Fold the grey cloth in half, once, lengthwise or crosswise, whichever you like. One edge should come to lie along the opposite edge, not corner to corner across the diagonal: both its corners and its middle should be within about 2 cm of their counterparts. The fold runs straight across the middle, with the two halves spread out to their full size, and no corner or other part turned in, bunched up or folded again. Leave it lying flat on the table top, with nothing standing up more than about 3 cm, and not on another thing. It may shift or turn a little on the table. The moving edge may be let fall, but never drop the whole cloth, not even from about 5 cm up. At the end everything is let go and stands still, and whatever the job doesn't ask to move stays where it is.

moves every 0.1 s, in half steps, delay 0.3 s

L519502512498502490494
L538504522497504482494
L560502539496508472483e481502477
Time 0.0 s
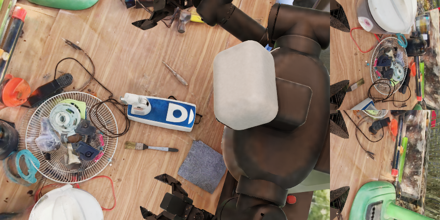C576 R465835423417556505504496600093e586798370 L478841270429560536545500589093e594765211

L578510548495510463486e471518481
L581512557496514461477
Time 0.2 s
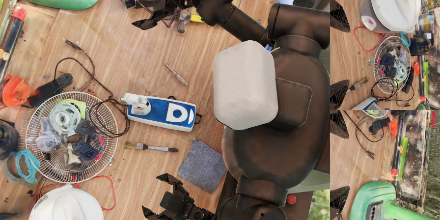C576 R465835423417556505504496600093e586798370 L482842272434566536546498589089e593765210

L581520557495514459484
L574526555495512459477
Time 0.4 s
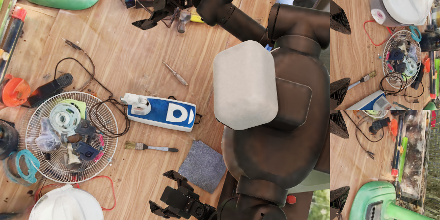C576 R465835423417556505504496600093e586798370 L489844275442573536547494588082e592766210

L571532557495510459483
L565538554496510461477e429578555
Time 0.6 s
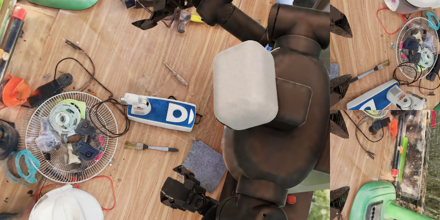C576 R465835423417556505504496600093e586798370 L501847281460584536551487585066e588773213

L567544554495510459483e397566509
L571562535490512452482e374560488
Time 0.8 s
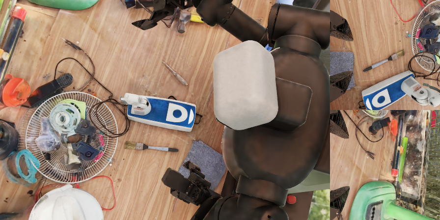C576 R465835423417556505504496600093e586798370 L508850284472589535552483584058e585778218

L581574533487516443489e368562507
L578576530488516440493e365554510
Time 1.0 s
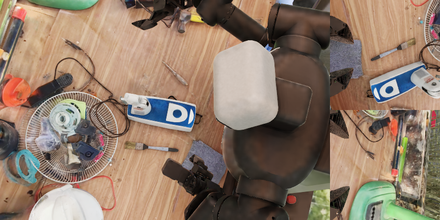C576 R465835423417556505504496600093e586798370 L515854292485592536552476582042e579786224

L570574527487516443500e366544508
L545560513488512457500e391526501
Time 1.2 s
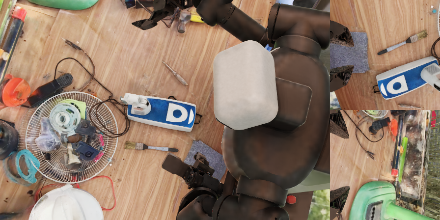C576 R465835423417556505504496600093e586798370 L522858295498594535551471581033e570790224

L520540503492508479500
L509516501497504493500
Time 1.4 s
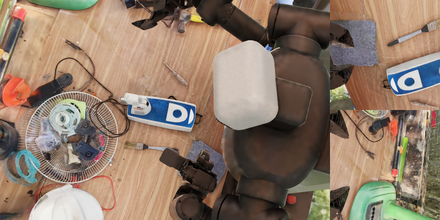C576 R465835423417556505504496600093e586798370 L529864299519593532548463579031e559794224

L503504501e485500493
Le490498491
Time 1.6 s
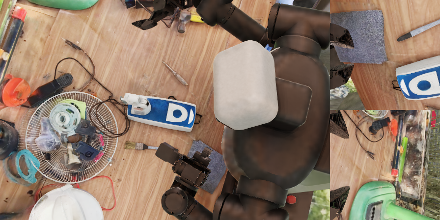C576 R465835423417556505504496600093e586798370 L531869299527592528548462579031e552796225

hold
hold
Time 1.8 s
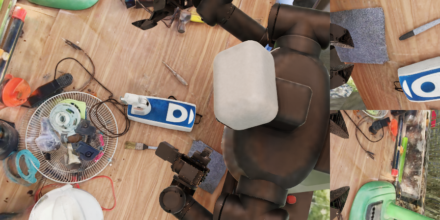C576 R465835423417556505504496600093e586798370 L532869299528592528547462579031e551796225

hold
L509510512493500505500
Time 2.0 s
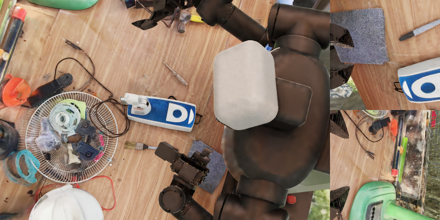C576 R465835423417556505504496600093e586798370 L532870299528592527548462579031e550796224

L519522523485500510500
L536530538479500512500e507508529
L539538541475502514500e500510534
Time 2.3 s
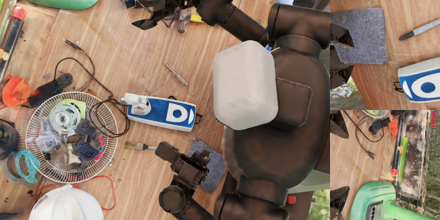C576 R465835423417556505504496600093e586798370 L531871299526593525548465580031e551796225

L535540530475504514500
L529540525478502510500
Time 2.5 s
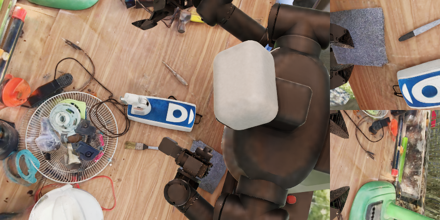C576 R465835423417556505504496600093e586798370 L534874302521596518548474583031e552797228

L522536517487502505500e486506520
L515530511e474504499
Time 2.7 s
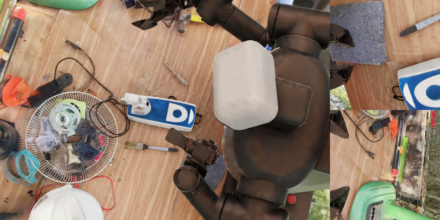C576 R465835423417556505504496600093e586798370 L537878305516598508551485585031e553798232

L504522499
L503514497
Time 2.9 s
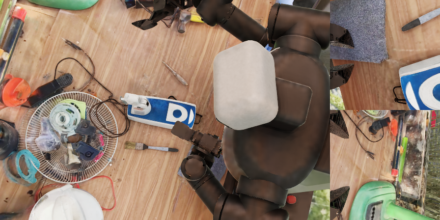C576 R465835423417556505504496600093e586798370 L539882307514599503551490585031e552799235

L501506497500500500469
L499504498500500500469e490500491
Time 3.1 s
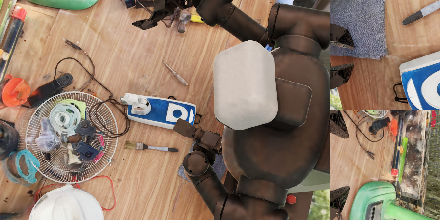C576 R465835423417556505504496600093e586798370 L540884308514599503552490585031e550799235

L499502498500500500478e491500493
L499502498501500502492
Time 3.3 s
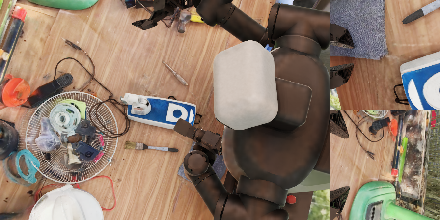C576 R465835423417556505504496600093e586798370 L540885307514599503552490585022e550799235

L501502497500500500492
L501500497498500501492
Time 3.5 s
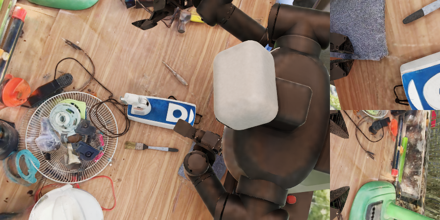C576 R465835423417556505504496600093e586798370 L540885307514599503552490585008e549799234

hold
hold
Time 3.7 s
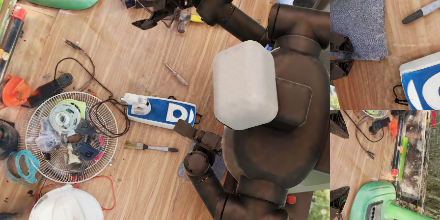C576 R465835423417556505504496600093e586798370 L540885307514599503552490585008e549799234

hold
hold
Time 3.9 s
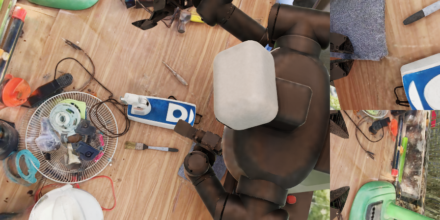C576 R465835423417556505504496600093e586798370 L540885307514599502552491585008e549799234

hold
L499482498507500495492
L498464494514500491492
L483450477520500490492
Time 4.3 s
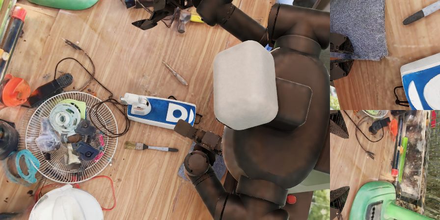C576 R465835423417556505504496600093e586798370 L540885307513599502552491585008e549799234

L476440464521500488492
L465448447519498488492e461470414
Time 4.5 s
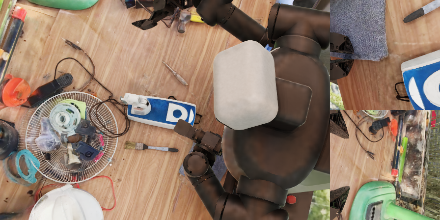C576 R465835423417556505504496600093e586798370 L540881308517598508551484584008e548798231

L458458441520498490492e456464412
L454480430516500492492
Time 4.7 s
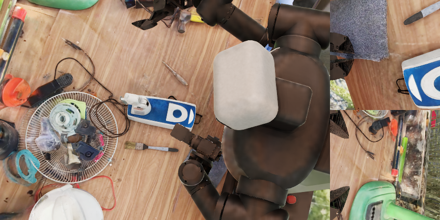C576 R465835423417556505504496600093e586798370 L539874305523596516550474582008e546796224

L453494428516500492492
L456514429512500493492
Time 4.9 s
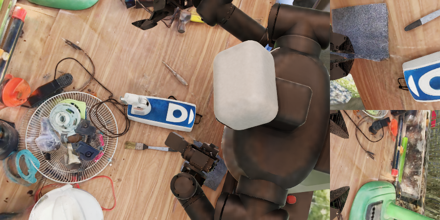C576 R465835423417556505504496600093e586798370 L537871302526594523549467581008e544794218

L456530429509500495492
L464538439509500495492e464468460
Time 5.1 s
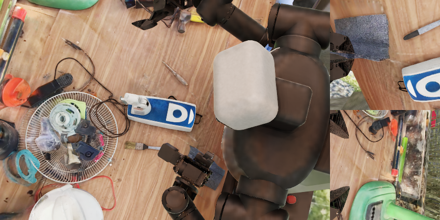C576 R465835423417556505504496600093e586798370 L533869296530591530547459578008e540790211

L465544443507498495492e459468466
L470532443
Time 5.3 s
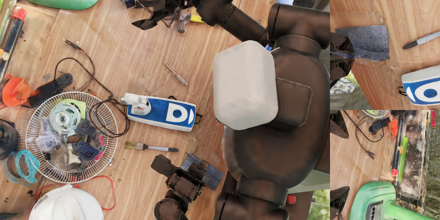C576 R465835423417556505504496600093e586798370 L529871289533588535546452575008e537786205

L472518444501500497492
L472512455
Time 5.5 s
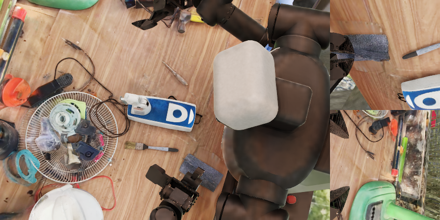C576 R465835423417556505504496600093e586798370 L526874285534586538545450574008e534784203

L472514459
L481512473e479484489
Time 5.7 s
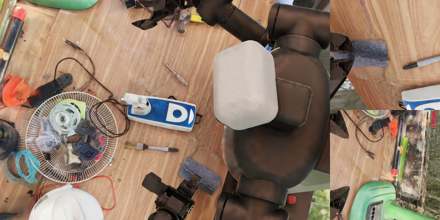C576 R465835423417556505504496600093e586798370 L523877279536584540544447572008e531781200

L488512479e479486491
L495508487
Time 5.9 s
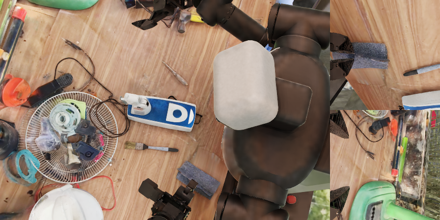C576 R465835423417556505504496600093e586798370 L521878276535585540544447573008e530780198

L497504493
L498500494
